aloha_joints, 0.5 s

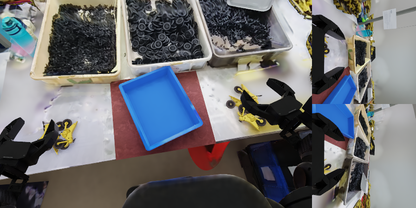R joints 24 -8 -46 -162 -26 63 37, 367 -330 196, 93 25 -28, 26 -97 -1, 94. L joints 25 9 50 -159 28 62 -34, 367 352 183, 93 -21 -29, -22 -98 1, 94. Camera 152 23 701, 36 -6 -93, -16 -99 0
[0.428, 0.159, 0.869, -2.776, 0.495, 1.077, -0.597, 1.00, 0.417, -0.132, -0.811, -2.820, -0.453, 1.099, 0.643, 1.00]

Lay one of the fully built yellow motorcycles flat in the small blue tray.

[0.461, 0.439, 0.894, -2.771, 0.492, 1.183, -0.587, 1.00, 0.419, -0.417, -0.821, -2.818, -0.459, 1.226, 0.621, 1.00]
